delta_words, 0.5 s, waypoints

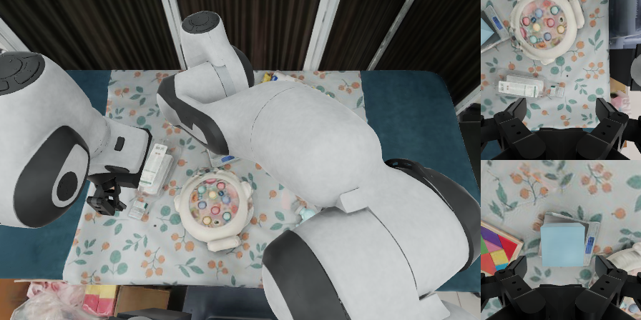R -80 714 445, 0 100 1, 52 1 -85, 85. L -236 555 199, -1 100 0, -13 0 -99, 85. Camera 857, -2 91 41, 100 2 0

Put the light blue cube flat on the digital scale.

R right 1 up 7 near 6 tipaway 0
